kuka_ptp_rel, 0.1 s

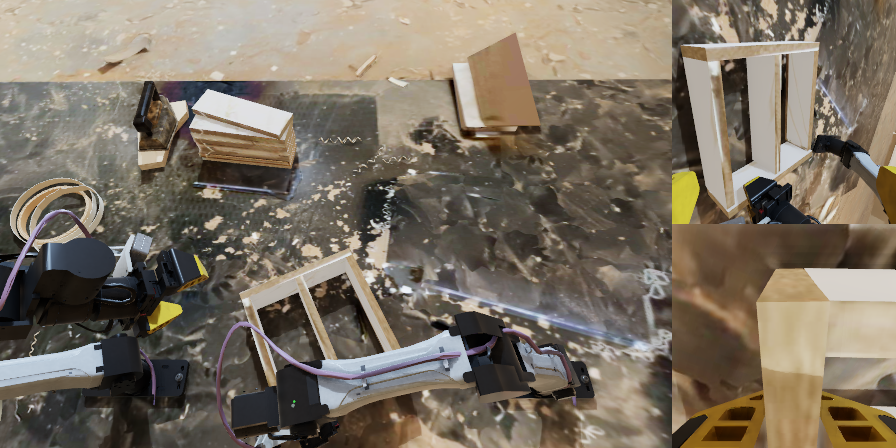R joints 100 132 115 -74 0 -15, -75 37 66, 0 -2 -100, 91 42 -1, 16. L joints -67 37 59 -65 -4 -93, 81 232 265, 34 -65 -68, 31 -60 73, 93. Camera -155 -11 859, 52 1 -85, 1 -100 -1

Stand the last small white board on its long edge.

R: PTP_REL {A1 -0.18, A2 0.06, A3 0.06, A4 0.00, A5 0.00, A6 -0.19}
R: GRIP(0.0)
L: GRIP(94.4)
